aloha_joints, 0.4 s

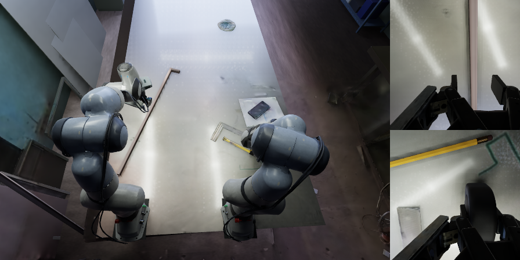R joints -15 -1 -9 -164 2 163 -86, 325 -439 39, 0 0 -100, -87 50 0, 33. L joints -4 8 2 -124 -5 139 23, 583 259 185, 11 -5 -99, 36 93 -1, 50. Camera -190 -29 1216, 50 -2 -87, -1 -100 2
[-0.071, 0.133, 0.029, -2.165, -0.090, 2.425, 0.398, 0.57, -0.262, -0.012, -0.163, -2.854, 0.029, 2.841, -1.500, 0.38]

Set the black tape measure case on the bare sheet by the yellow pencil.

[-0.089, 0.134, 0.047, -2.149, -0.068, 2.404, 0.367, 0.57, -0.263, -0.024, -0.163, -2.865, 0.032, 2.844, -1.503, 0.00]
